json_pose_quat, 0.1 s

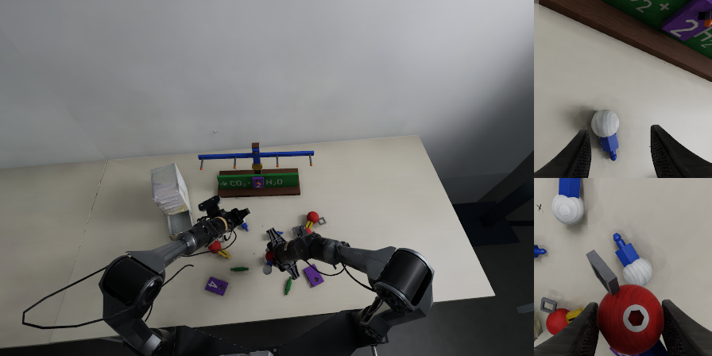R 218 -48 81, 22 41 -88, -83 -39 -39, 45. L 365 72 90, 56 -29 -77, 16 -88 45, 43. Camera -87 -25 983, 56 -3 -83, -9 -100 -3
{"right": {"position": [0.218, -0.048, 0.081], "rotation": [0.240, -0.834, 0.497, 0.010], "gripper": 0.045}, "left": {"position": [0.365, 0.072, 0.090], "rotation": [0.197, 0.931, 0.144, 0.272], "gripper": 0.043}}

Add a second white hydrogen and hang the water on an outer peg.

{"right": {"gripper": 0.000}, "left": {"position": [0.384, 0.088, 0.081], "rotation": [0.143, 0.944, 0.179, 0.238], "gripper": 0.044}}
